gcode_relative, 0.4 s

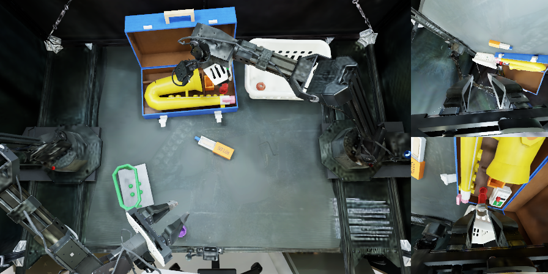R 230 -48 112, -3 -28 -96, 94 32 -13, 27. L -176 73 210, 52 -71 -46, 59 70 -41, 36. Camera -136 -5 860, 22 2 -98, -1 -100 -2

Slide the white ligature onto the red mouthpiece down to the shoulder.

T1 G91 G1 X2.6 Y-0.1 Z-1.6 A-1.1 B3.2 C-0.2 S0.0
T2 G91 G1 X0.0 Y0.0 Z0.0 A0.0 B0.0 C0.0 S36.5
